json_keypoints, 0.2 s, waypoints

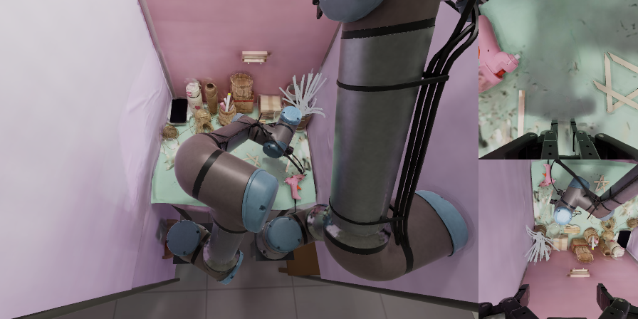R 384 -233 724, 48 0 -88, 1 100 1, 88. L 390 -217 60, 0 0 -100, 36 93 0, 18. Camera -91 3 999, 44 -4 -90, -3 -100 2
{"right": {"points": [326.7, -233.2, 829.3, 383.7, -286.8, 723.6, 385.3, -179.3, 724.6]}, "left": {"points": [390.0, -217.2, 180.2, 397.3, -199.5, 60.2, 383.6, -235.0, 60.2]}}

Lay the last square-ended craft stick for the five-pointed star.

{"left": {"points": [410.2, -301.8, 180.2, 417.7, -284.5, 60.2, 403.6, -319.2, 60.2]}}
